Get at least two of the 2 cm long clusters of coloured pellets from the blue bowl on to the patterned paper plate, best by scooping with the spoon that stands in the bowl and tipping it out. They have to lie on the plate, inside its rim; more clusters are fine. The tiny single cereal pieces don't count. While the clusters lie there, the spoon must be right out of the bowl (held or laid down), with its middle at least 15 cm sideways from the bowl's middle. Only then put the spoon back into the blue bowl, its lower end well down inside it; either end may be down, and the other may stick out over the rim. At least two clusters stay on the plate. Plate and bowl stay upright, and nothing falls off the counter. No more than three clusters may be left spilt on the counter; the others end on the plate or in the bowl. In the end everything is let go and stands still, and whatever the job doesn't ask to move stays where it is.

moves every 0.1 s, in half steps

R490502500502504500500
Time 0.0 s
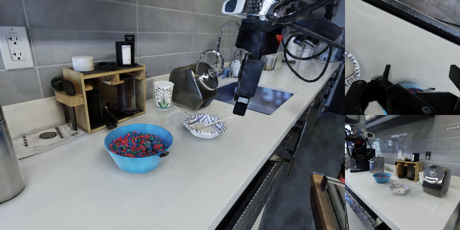C524 R536538348490599500470497405088e652442311

R480502497506508501500
R452506494512520501500
R430508491520530503500
R411510492524538502500
R400512496527542500500
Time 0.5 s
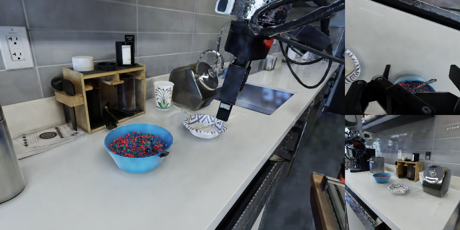C524 R527539345488599510457504410088e646441310

R419508502521532499500
R417510504520534501500
R410510506522538501500
R426506508518530502500
R418508500518532502500
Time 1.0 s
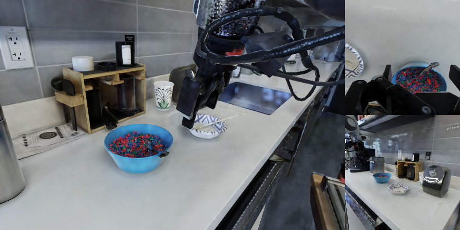C524 R514542344491596526440516421088e631438310

R417508502518532502500
R423508501516530502500
R430508499515528500500
R442508502513524499500
R448504503511522499500
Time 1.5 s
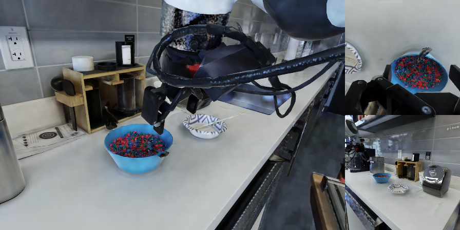C524 R503544342494593536428521434088e618438314

R455502505511520499500
R464500505509518498500
R469498507508514500500
R472498505506512500500
R476496506506512500500
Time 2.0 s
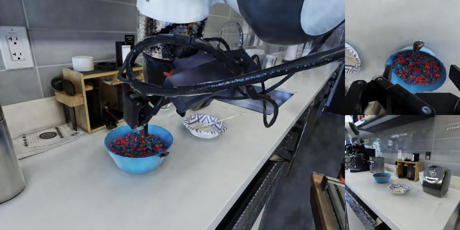C524 R497545342497592540423523440088e610438317

R476496506509512498500
R480496505507510498500
R484496506504508499500
R488496507504506499500
R494494509504506499500
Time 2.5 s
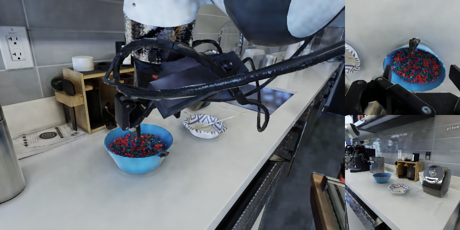C524 R495546342498591541421524443088e607439319

R496492507504504499500
R498492508
R497494505
R499496506
hold
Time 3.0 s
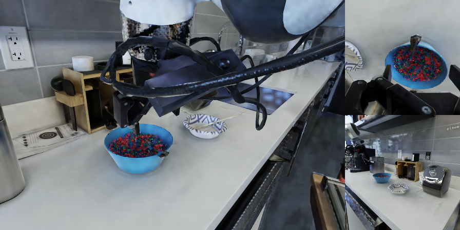C524 R494544342499590543420525445088e606439320

hold
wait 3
R500508500
R501514504
R502536509500502500491
R505556514500502500491
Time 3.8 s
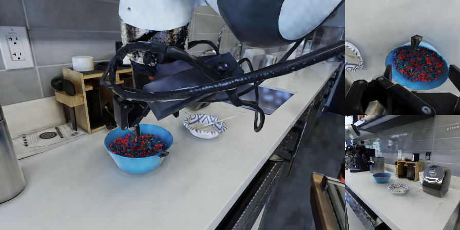C524 R494546343500590544420526446083e605440321

R509572513498502500482
R512578509498500501489
R513572505497500503491
R512550503
R512540501497498503489
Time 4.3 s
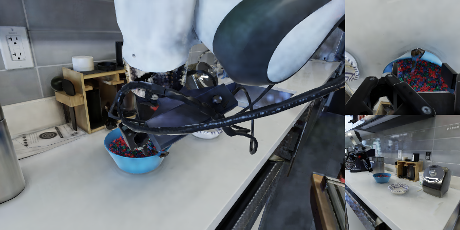C524 R496558345502590543420527447067e600441325

R512532501499498504489
R512532501499498504491
R512530501
R512530501
R512526501
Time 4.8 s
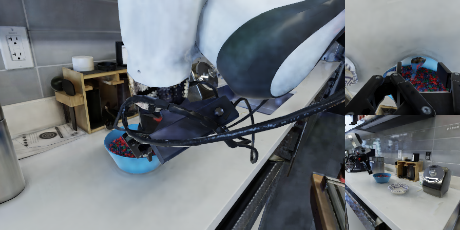C524 R497561345502590544420527447057e599442326

R512524503497498503491
R512524503497498503491
R510522502499498504493
R510518502499498504486
R508514500499500504486
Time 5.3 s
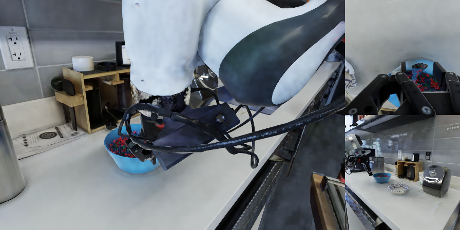C524 R498564345502590544420527447041e598442326

R506510500497500503488
R506508500
R506508500
R506506500
R506504500
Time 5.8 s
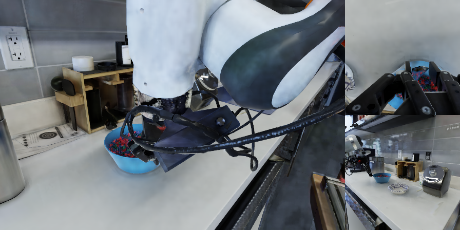C524 R498566345501590543419526447034e598442327

R505498497
R505494497
R503492497
R502492499
R502496500502500500467
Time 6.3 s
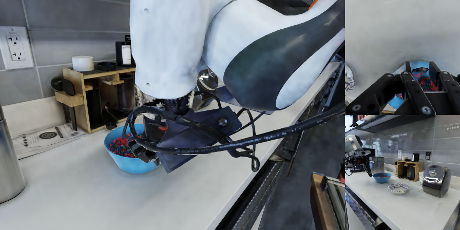C524 R498566345500590543420525446032e598442326

R502498500500500500467
R502500500500500500469
R502502500500500500477
R500502500500500500477
R500502500500500500477
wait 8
R500496500
R500492500
R500478498
R500464498504500501490
R502440499
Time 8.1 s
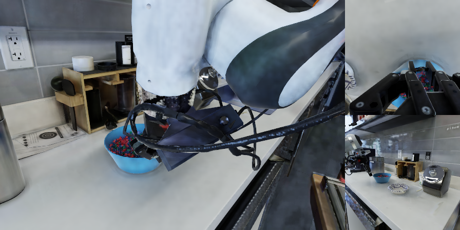C524 R498565345499590543419525447023e599441325

R505424497506500501490
R516416500504502499490
R526418504
R543432511503506497490
R557448518503508497490
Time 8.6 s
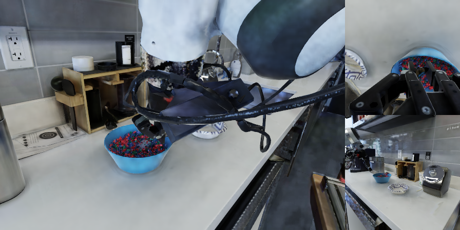C524 R500552346499589545417524450023e608439319

R576468525501512496490
R589480531501514494490
R598486535501516494490
R602486538501518496490
R578486526501512496490
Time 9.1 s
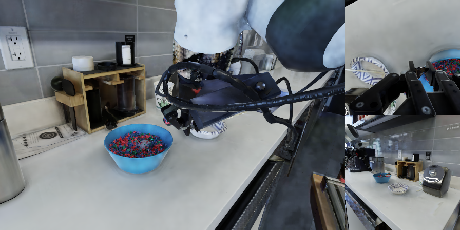C524 R515551352505589546411525461023e618438314

R578484528501512496490
R580486528499514498490
R565488522499510496490
R568490525497510495490
R566492525495510495490
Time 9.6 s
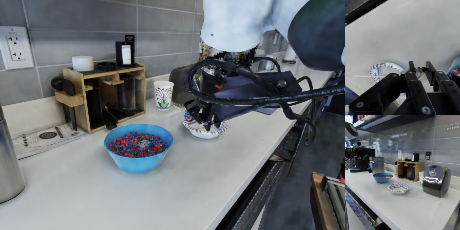C524 R527551357509589545408524469023e627438309

R560492523495510495490
R554496524491508496490
R547498520489506495490
R541500518489504495490
R531498516489502495490
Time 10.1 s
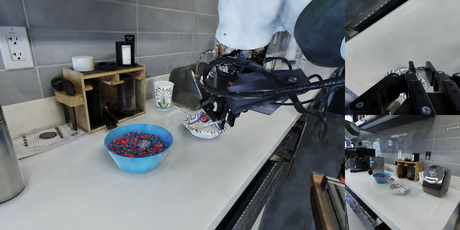C524 R536552362513591540406524475023e631438308

R524500512491502496490
R518500511489500495490
R516500510489500495490
R516500512489500495490
R512498509491498496490
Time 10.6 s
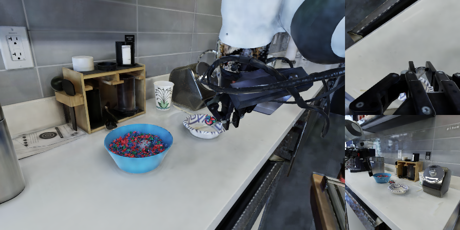C524 R539553364514593535406523476023e632438308

R508500508491498496490
R506500508491498496490
R503498505493498496490
R501496504495496497490
R500496502495496497490
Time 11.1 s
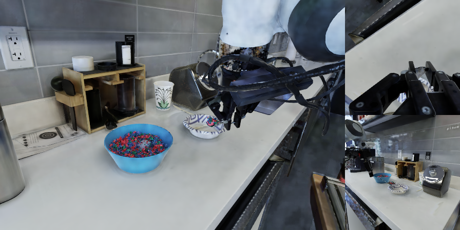C524 R540554364515594532406523476023e632438309

R500496502497496497490
R500496502497496497490
R499496504
R499494504
R498494501
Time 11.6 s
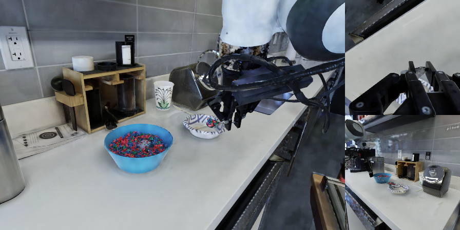C524 R541554365515594531406523474023e632438309

R496494501
R496494499
R496496499
hold
hold
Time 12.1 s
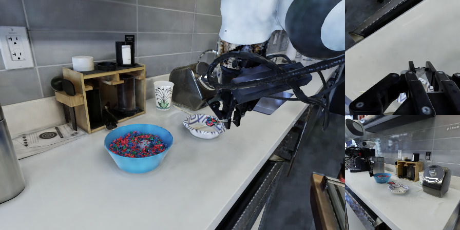C524 R540553365515594531406524474023e632438308

hold
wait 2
R499494504492502498490
R498486508484500496490
R495478519472500495490
R493472529464500495490
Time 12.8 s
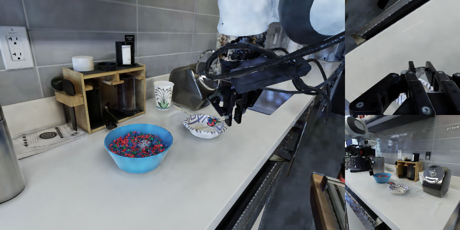C524 R541551365517595526407524473023e632438309

R492472539458500496490
R489476545454500495490
R488474547454500495490
R485472550454500495490
R483470551454498493490
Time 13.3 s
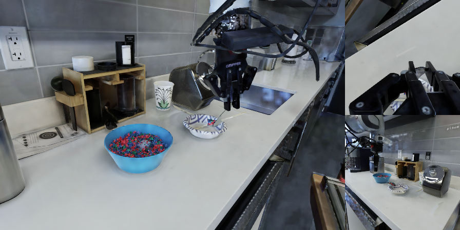C524 R541544372520598496407517467023e626437318

R482468555454498493490
R481468559454500493490
R482470564454500493490
R484480556465500493490
R484490546474500496490
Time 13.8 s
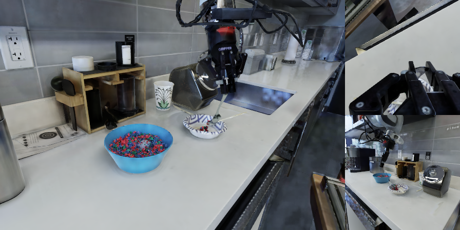C524 R540537380522593472408511463023e615438329

R485498533481500495490
R490498524485500494490
R493500519491500496490
R496502516495502497490
R499504512
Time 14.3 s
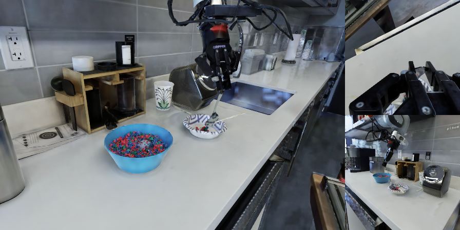C524 R538536384524590463408509461023e609440335

R501504511
R504506509
R504506509
R502506507
R501504504
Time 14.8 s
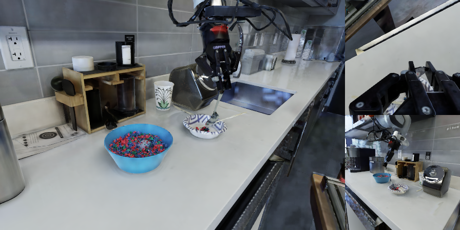C524 R538536385524590462408509462023e609440335

hold
hold
hold
hold
hold
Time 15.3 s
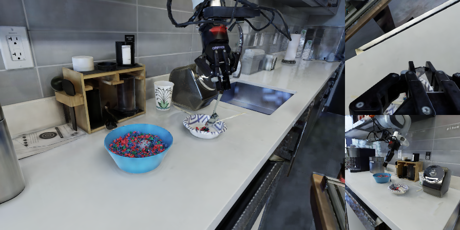C524 R538536385524589462408509462023e608440335

hold
R506498491508498500490
R508496484514494501490
R501492461528488503490
R498490444542486506490
R482492425547484510490
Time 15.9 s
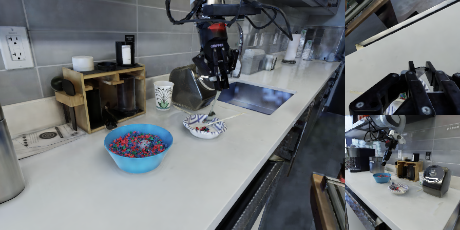C524 R535535381525593472410512458023e611439332

R471494417549484510490
R475498428541488510490
R468504438539490510490
R460508445536490511490
R451510449536490511490
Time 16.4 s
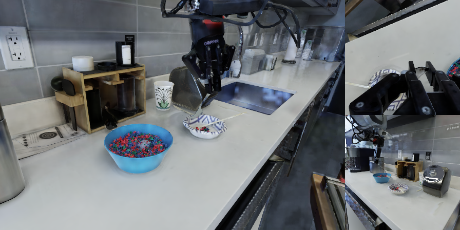C524 R526533367522597496414517452023e618437323

R446516445536490511490
R442522444538490514490
R443526447536490513490
R443534449536488513490
R440542452535488515490
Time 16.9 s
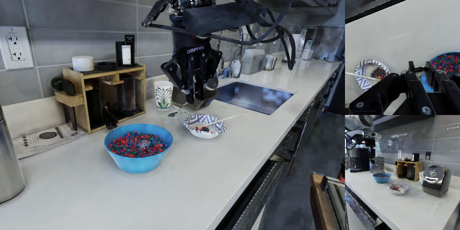C524 R513536355515597517416522450023e617437320

R437548455533488515490
R437558455535486515490
R437564455535486517490
R450558463529488516490
R462566470525488515490
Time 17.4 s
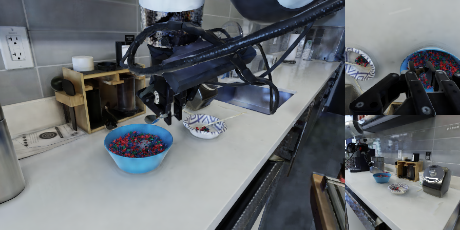C524 R502544347506593537418526448023e610438320

R468572478523488514490
R481556485516492510490
R491560487508494508490
R496556491505496505490
R498556493503496505490
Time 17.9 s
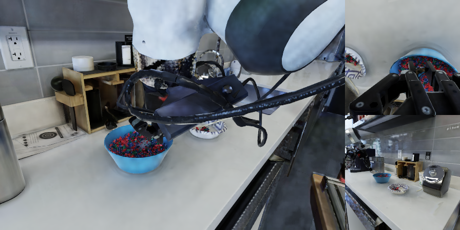C524 R499554346501590545419527448023e604440322

R500542492
R500540492
R502534492500498506490
R501532494500498506490
R503532495501496504490
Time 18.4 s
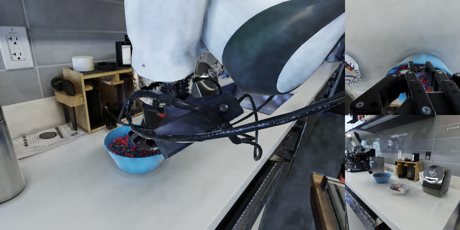C524 R498560345501590545419527448023e601441324

R503530495501496504490
R503524495
R503524495501498504490
R505524495500498506490
R503522495500496506490
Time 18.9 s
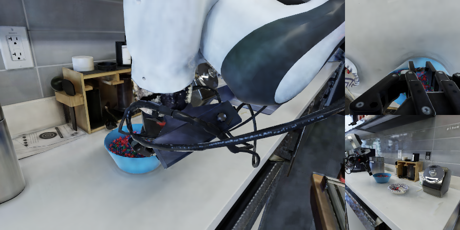C524 R498563345502589545419527448023e599441324

R505518495500496506526
R505512497501496504526
R505510497501496504526
R505508497499498504517
R505508497499498504508
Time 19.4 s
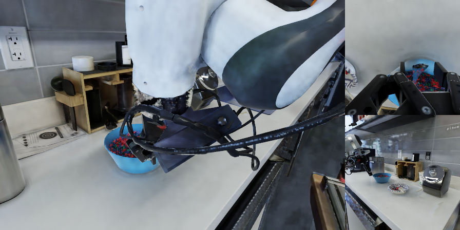C524 R498564345501589545419527448049e598442325

R505508497
R506504500
R504500499
R504496499
R502494499
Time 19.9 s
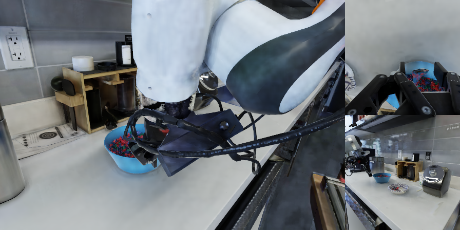C524 R499566345500590544419526447049e598442325

R502494499
R502494499
R502496500
hold
hold
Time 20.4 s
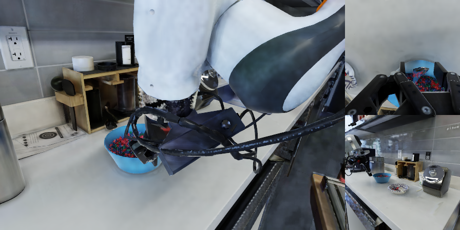C524 R499565345499589545419526447049e599441324

hold
hold
R500484492500500500539
R500468482500500500539
R501430463500500500537
R505398448500500498527
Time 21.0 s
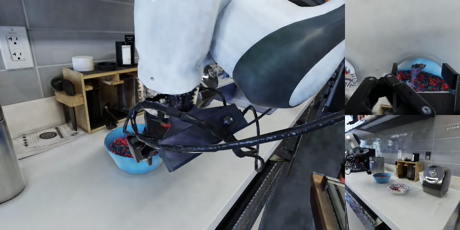C524 R498562343498589545419525447070e601441323

R505396448501500496518
R504404451499498496509
R502440467
R502470482498498493500
R500490490496498493500
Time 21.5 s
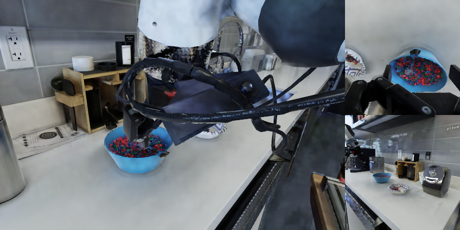C524 R499547337497588547418524448088e610438318

R498500491496498493500
R498500491496498493500
R498500491496498493500
R496498491495498495500
R494500492
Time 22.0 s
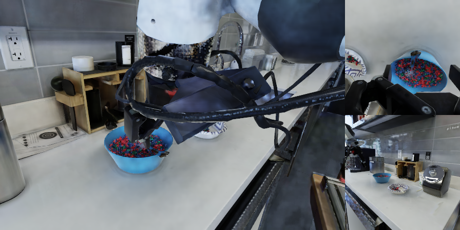C524 R500547336498589546419525447088e610439318

R493502496
R494504499
R496504501
hold
hold
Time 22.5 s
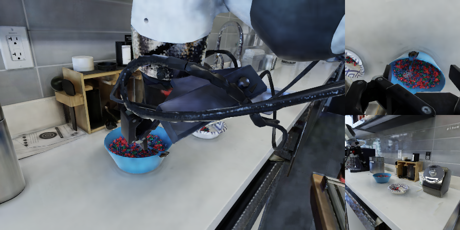C524 R499548336499590545419526447088e608439318

hold
hold
hold
hold
hold
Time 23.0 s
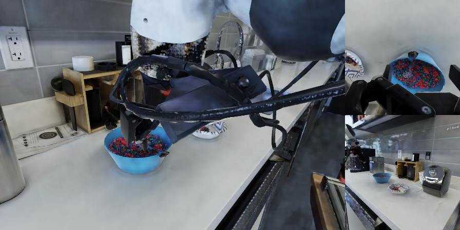C524 R499548336499590545419526447088e608439319

hold
hold
hold
hold
hold
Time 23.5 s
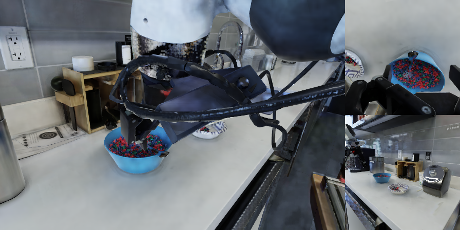C524 R499548336499590545419526447088e608439319

hold
hold
hold
hold
hold
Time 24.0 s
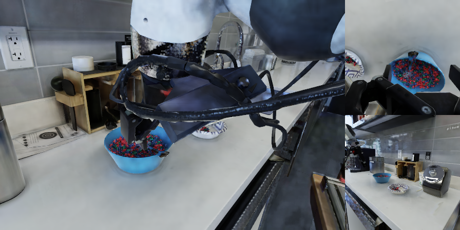C524 R499548336499590545419526447088e608439319

done
